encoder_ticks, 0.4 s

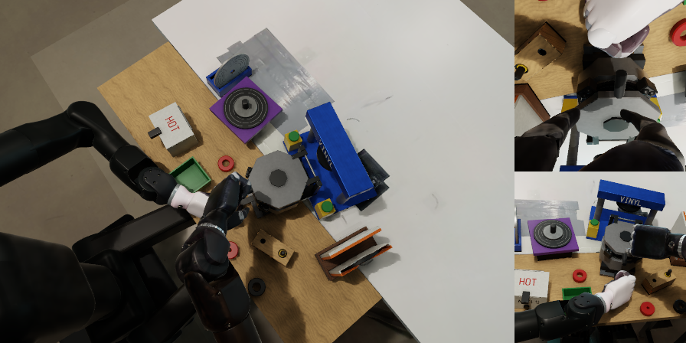R joints -70 -37 60 -22 -51 -8 52, 443 -38 162, 42 -7 -91, 17 99 1, 37, tips -19 79 182, -20 133 191, -27 87 128, -44 92 126, -64 97 121. L joints -41 27 -69 -10 113 -4 -19, 437 -10 25, 86 2 -50, 2 -100 0, 16, tips -2 107 162, -4 149 168, 13 111 115, 30 104 112, 46 110 111. Camera 399 -187 917, 13 24 -96, 85 -52 -1
1249,1629,2736,1793,1468,1957,2641,37,-19,79,182,-20,133,191,-27,87,128,-44,92,126,-64,97,121,1579,2357,1261,1936,3332,2003,1832,16,-2,107,162,-4,149,168,13,111,115,30,104,112,46,110,111

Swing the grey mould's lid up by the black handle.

1250,1633,2738,1791,1466,1959,2641,34,-19,79,182,-20,134,191,-27,87,128,-44,92,126,-64,97,121,1586,2362,1255,1908,3339,1998,1817,0,-2,107,162,-4,149,168,13,111,115,30,104,112,46,110,111
